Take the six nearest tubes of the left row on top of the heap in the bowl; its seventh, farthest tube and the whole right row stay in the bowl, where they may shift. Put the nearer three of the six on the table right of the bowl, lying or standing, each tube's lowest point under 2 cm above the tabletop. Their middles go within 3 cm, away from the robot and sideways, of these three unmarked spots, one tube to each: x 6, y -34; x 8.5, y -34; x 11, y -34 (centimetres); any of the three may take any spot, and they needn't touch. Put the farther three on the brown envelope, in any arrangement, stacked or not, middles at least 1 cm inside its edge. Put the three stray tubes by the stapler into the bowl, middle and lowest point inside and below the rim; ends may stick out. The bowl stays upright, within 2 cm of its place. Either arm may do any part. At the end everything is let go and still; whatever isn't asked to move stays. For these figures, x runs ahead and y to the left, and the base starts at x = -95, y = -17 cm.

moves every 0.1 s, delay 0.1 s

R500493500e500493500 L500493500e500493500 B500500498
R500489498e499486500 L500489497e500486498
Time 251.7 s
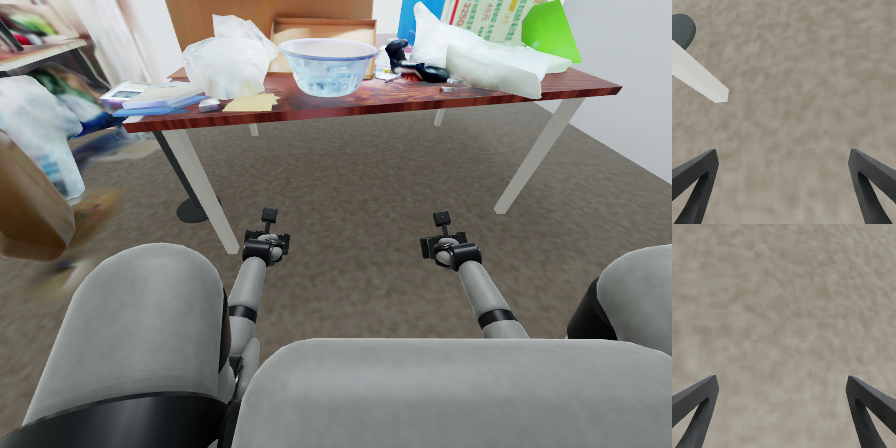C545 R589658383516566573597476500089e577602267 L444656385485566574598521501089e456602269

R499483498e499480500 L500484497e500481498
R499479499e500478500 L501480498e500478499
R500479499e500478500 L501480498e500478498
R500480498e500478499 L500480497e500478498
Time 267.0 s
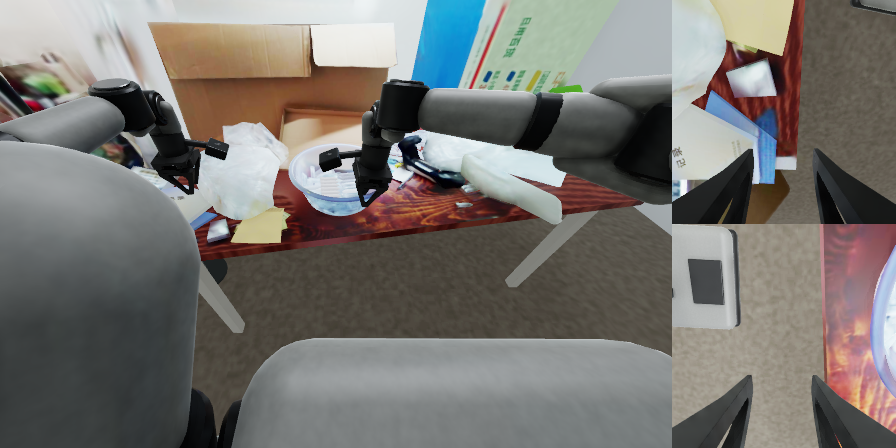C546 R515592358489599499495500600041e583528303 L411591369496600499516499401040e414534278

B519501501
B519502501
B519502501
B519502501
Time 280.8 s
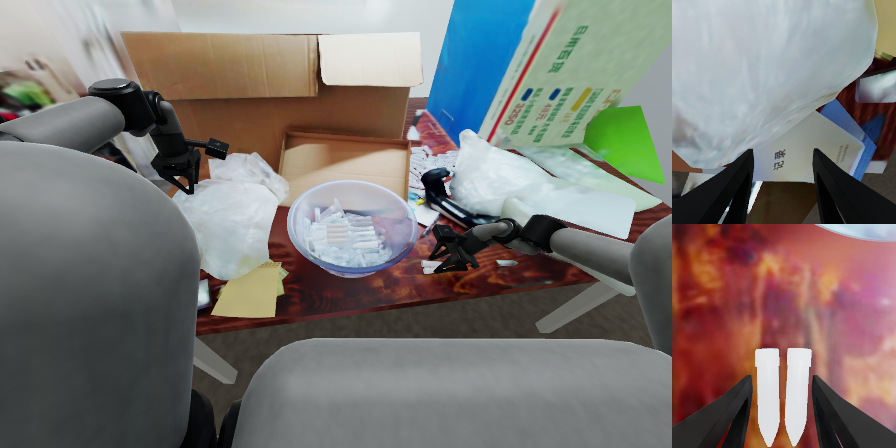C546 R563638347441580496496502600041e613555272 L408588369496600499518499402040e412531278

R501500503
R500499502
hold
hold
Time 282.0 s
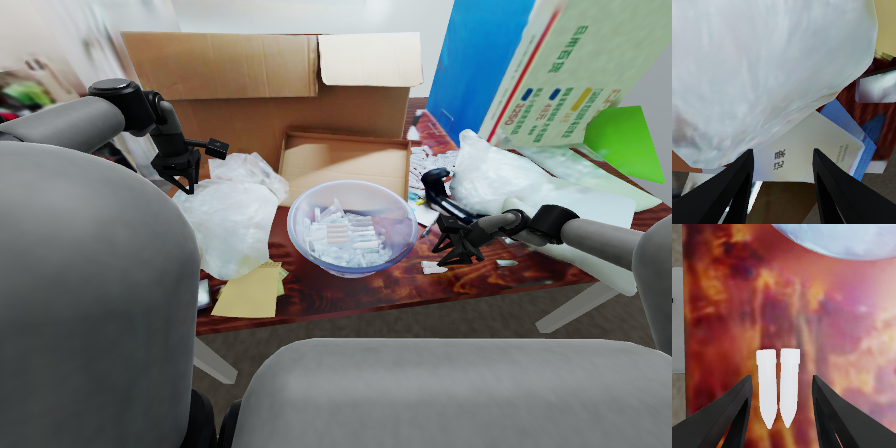C546 R563624349440580498498500600041e615546270 L408588369496600499518499402040e412531278

R506431499
R487439502500499497500
R468448504500498495500
R443470506500496495500
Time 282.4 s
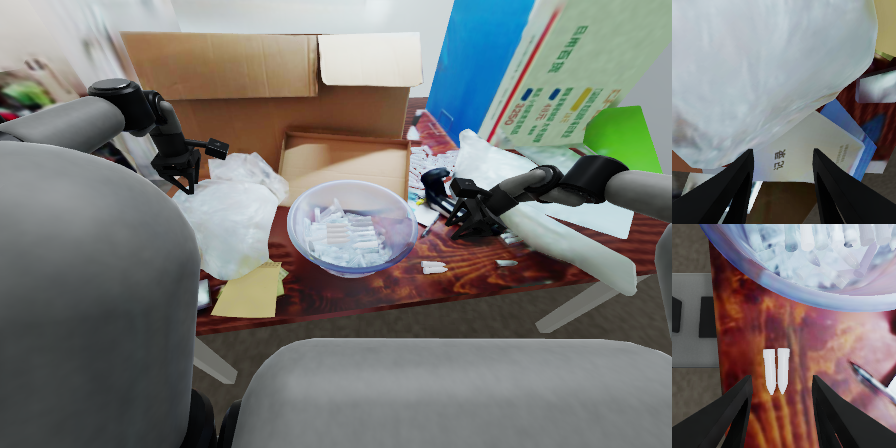C546 R561601351445583499499500600041e615535270 L408588369496600499517499402040e412531278

R432488508500495494500
R426496508500495494495
R424496506499495494495
R426495509500495494494
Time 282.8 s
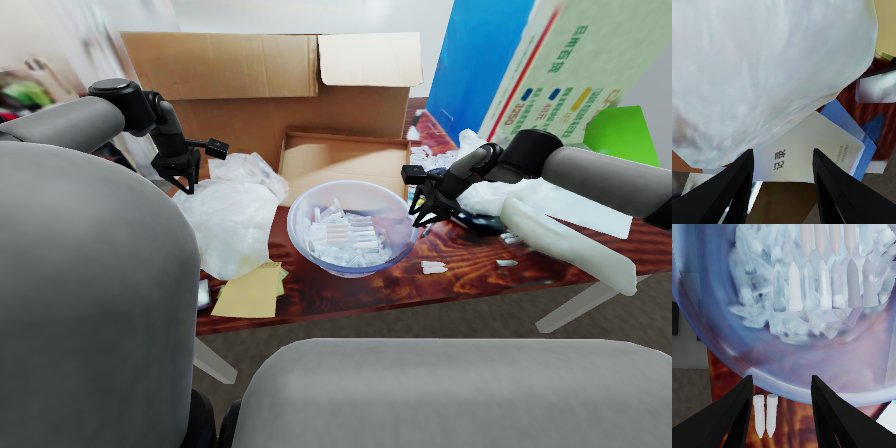C546 R535600355454589498496501600037e607542283 L408588369496600499517499402040e412531278

R427497510501495494500
R441518508500497494500
R448532504499496496500
R469541501498498498500
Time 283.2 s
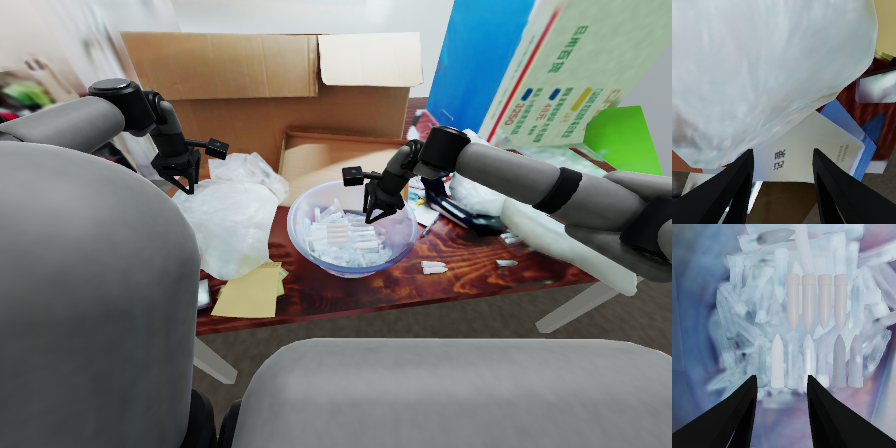C546 R510606359462592497491500600034e593550297 L408588369496600499518499402040e412531278

R485541500
R497532500
R499524497
R498510498
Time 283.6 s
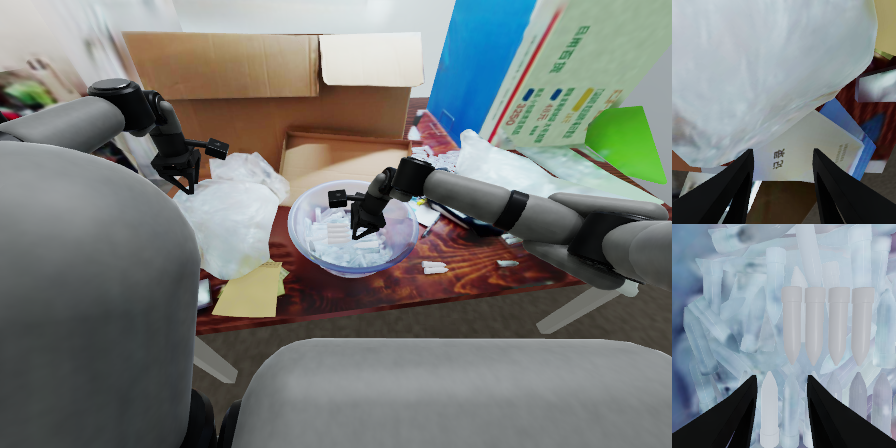C546 R508621359463593496492501600034e586557300 L408588369496600499518499402040e412531278

R497502498
R498499499
hold
hold
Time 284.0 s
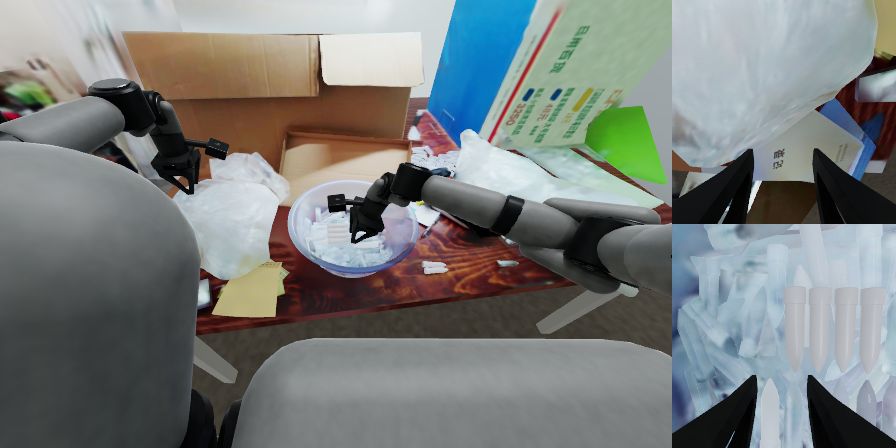C546 R507622359463593495492502600034e586559299 L408588369496600499518499402040e412531278

hold
R501505499
R501511499500498500500
R501512499
R501511498
R499507499
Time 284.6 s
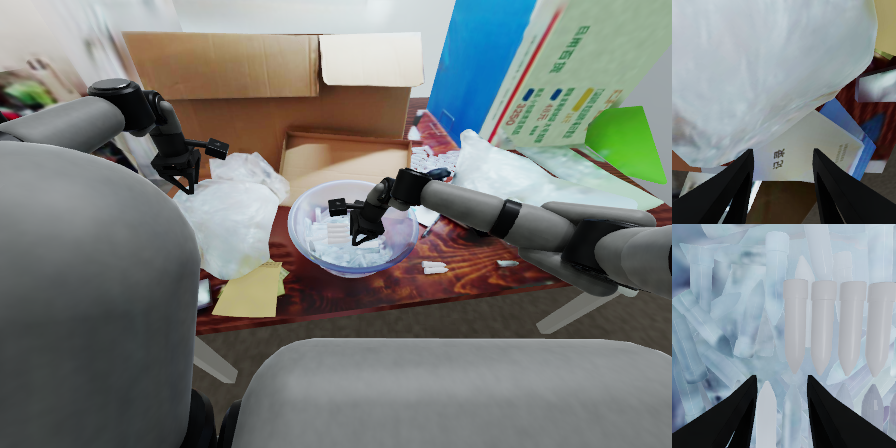C546 R508626359463593495490501599034e586560299 L408588369496600499518499402040e412531278

R499507499
R494505497
R490502496
R486499496
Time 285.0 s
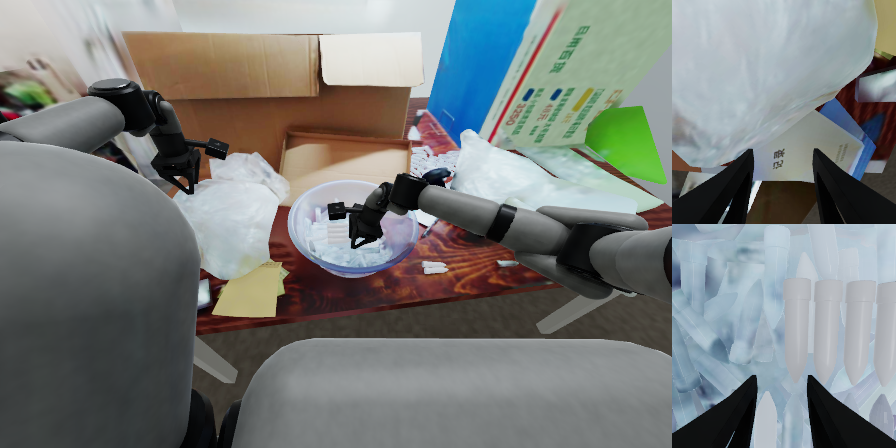C546 R506628359463593495489501599034e584561299 L408588369496600499518499402040e412531278

R487498497
R487499497
R486499498
R486499498
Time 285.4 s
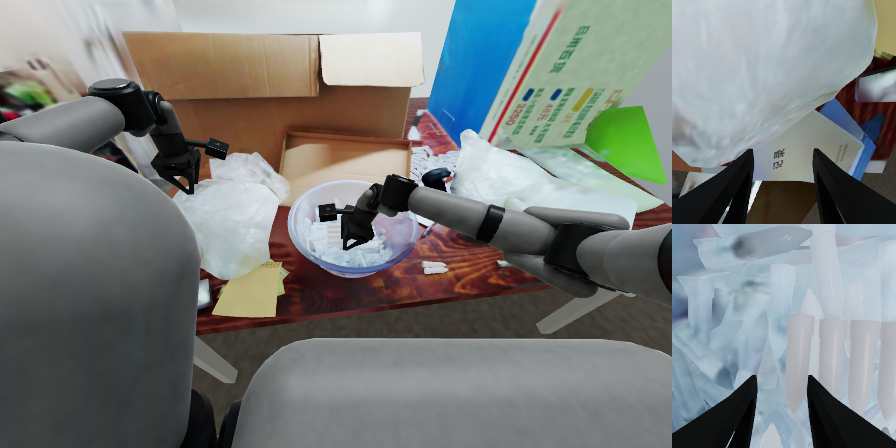C546 R500628358463593495489501599034e581563301 L408588369496600499518499402040e412531278

R486499498
R492499499500500500495
R497499499500500500495
R501499500500501500494
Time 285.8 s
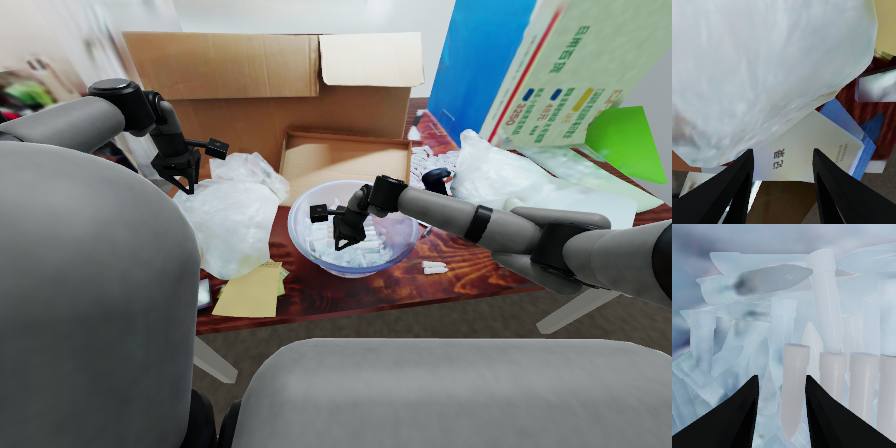C546 R496628357462592495489501599030e578563302 L408588369496600499518499402040e412531278

R502499500500501500494
R501499499500500500494
R501499499500500500494
R500499499499500500494
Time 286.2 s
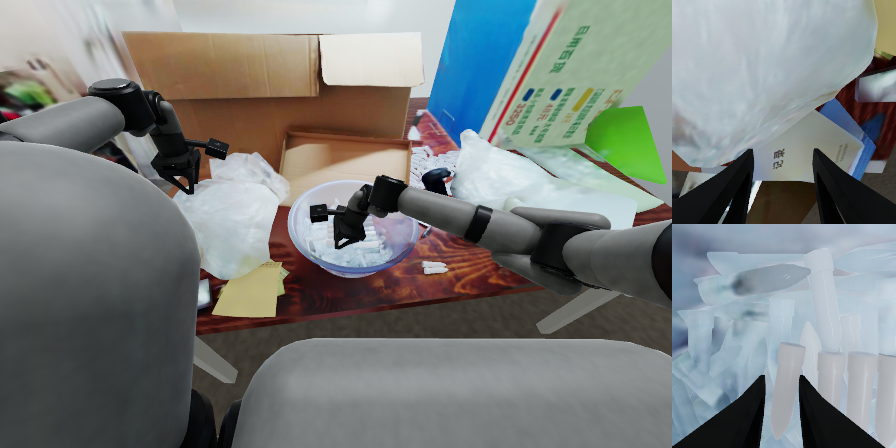C546 R496628357462592496489500599021e578564302 L408588369496600499518499402040e412531278

R500499499499500500494
R500498499500500500494
R500498500500500500494
R501499500500500500495
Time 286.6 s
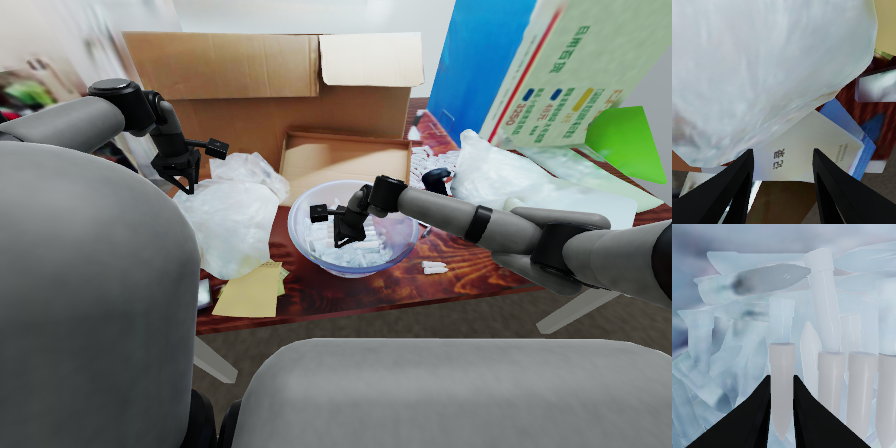C546 R496628357462593496489500599014e578564302 L408588369496600499518499402040e412531278

R500499500500500500495
R500499500500500500495
R500486499500500500507
R500472498
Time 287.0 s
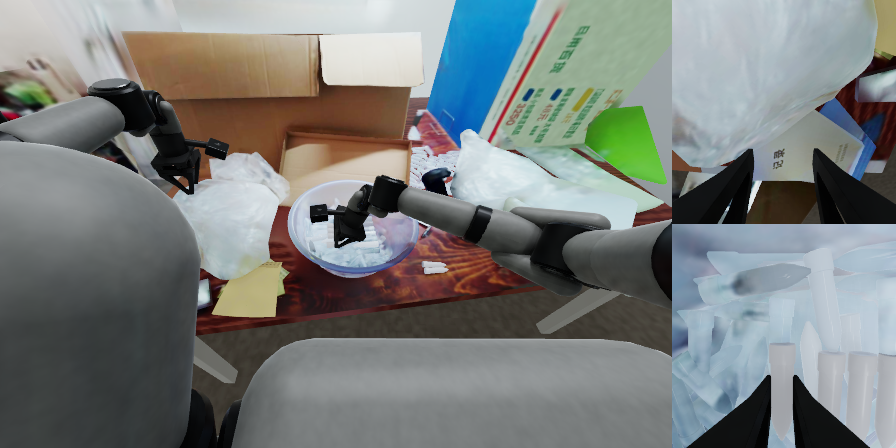C546 R496627357463593496490500599014e579563302 L408588369496600499518499402040e412531278

R500467499
R500470500
R502483501
R502493501
